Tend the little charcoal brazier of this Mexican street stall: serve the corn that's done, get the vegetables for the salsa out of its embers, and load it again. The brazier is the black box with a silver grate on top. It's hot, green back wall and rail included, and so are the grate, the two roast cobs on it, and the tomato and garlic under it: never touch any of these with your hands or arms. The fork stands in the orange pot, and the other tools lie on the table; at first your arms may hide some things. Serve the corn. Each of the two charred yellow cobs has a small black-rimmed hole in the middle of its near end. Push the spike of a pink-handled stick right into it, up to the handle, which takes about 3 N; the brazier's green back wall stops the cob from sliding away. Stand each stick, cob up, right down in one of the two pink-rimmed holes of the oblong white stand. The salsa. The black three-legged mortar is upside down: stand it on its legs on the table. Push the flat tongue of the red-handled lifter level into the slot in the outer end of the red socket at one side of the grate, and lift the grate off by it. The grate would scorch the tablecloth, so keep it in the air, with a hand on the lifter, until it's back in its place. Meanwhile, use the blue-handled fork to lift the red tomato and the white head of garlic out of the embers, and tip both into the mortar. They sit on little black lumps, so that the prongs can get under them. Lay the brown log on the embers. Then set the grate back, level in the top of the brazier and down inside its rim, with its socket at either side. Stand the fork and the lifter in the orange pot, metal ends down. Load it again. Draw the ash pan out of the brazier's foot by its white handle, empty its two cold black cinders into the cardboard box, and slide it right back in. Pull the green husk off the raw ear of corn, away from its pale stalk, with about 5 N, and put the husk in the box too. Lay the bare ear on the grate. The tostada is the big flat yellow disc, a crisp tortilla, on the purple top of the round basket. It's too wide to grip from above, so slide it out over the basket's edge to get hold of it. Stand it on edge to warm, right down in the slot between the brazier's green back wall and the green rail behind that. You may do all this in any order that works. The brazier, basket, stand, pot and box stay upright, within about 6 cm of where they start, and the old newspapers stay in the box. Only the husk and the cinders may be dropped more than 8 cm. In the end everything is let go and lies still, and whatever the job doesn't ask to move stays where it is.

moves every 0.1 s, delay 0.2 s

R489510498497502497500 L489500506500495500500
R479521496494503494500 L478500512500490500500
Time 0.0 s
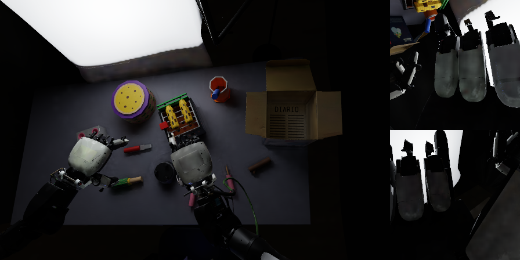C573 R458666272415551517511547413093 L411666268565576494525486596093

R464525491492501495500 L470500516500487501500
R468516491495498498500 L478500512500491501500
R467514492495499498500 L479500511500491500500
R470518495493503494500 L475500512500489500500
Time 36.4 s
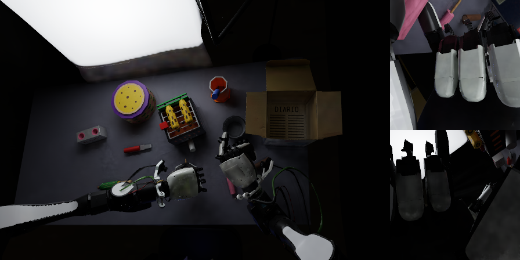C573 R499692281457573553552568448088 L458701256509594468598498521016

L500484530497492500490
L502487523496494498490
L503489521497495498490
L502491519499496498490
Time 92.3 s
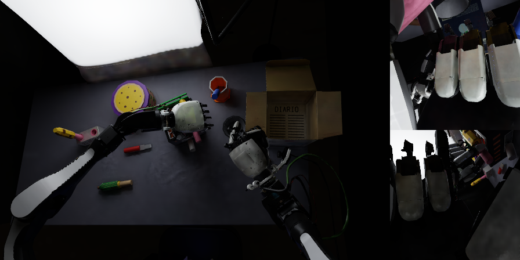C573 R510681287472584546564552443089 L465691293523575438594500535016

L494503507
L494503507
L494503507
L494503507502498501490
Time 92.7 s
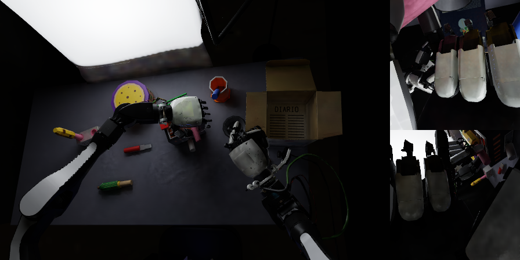C573 R510681287472584546564552443089 L465690293527567431594499535016

L494503507502498501490
L494503506
L495502506
L495502506
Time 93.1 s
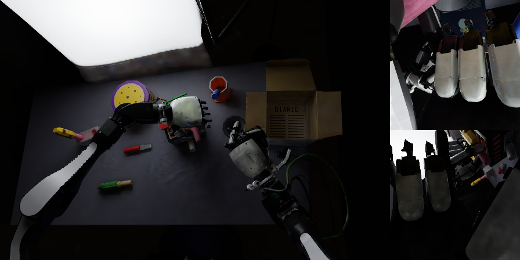C573 R510681287472584546564552443089 L465690293527567430594499535016

L496501504
L501498499
L503498497
L502499497
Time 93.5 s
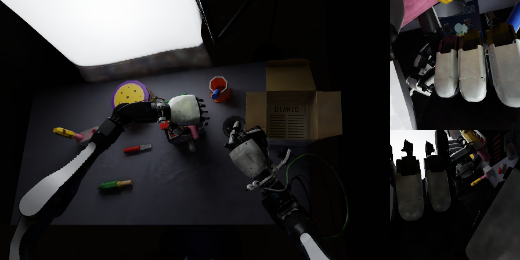C573 R510681287472584546564552443089 L463692296527569433593500537016

L502499497
L502499497
L502499497
L502500498
L502500498
L502500498
L502500498
R494486497500498501500 L503493494
R489473494500495501500 L505486490
R487462493501495501500 L505480488
R494469497 L505484492
R492470500503497503500 L503489493501502499490
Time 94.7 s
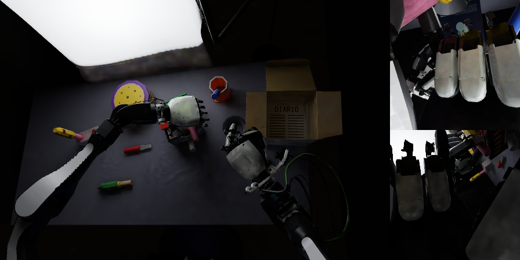C573 R507676285469585543566552446089 L463689293527568432593501538016

R485469501503494505500 L501493491
R485468503504494506500 L501493491501502500490
R488471510505495507500 L502497480502504499490
R488477514504494508500 L502502468502506499490
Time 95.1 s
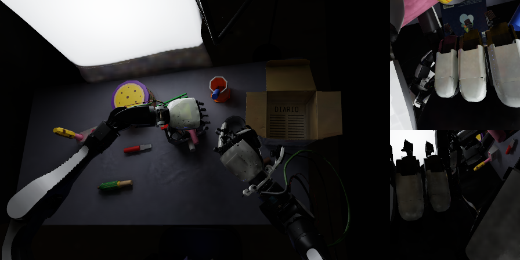C573 R502666284462582542567556451089 L464686290526569432593501536016

R487479518505494508500 L501506459502508499490
R492487513504497505500 L500505472501505499490
R492492516502496504500 L500503472500504499490
R488496521500494503500 L499502469501504499490
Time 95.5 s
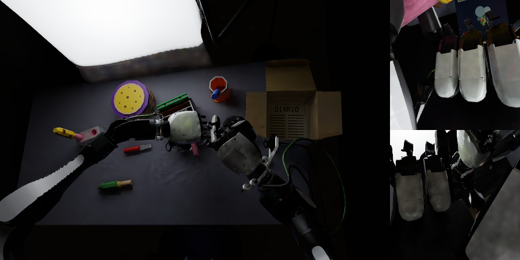C573 R497658287451576542565564459089 L465686282523571433595498530016

R487494528501494504500 L498502461502506498490
R492495522502497503500 L499502470501505499490
R493499526500498501500 L498501469500505499490
R491503532498496498500 L497500468501504499490
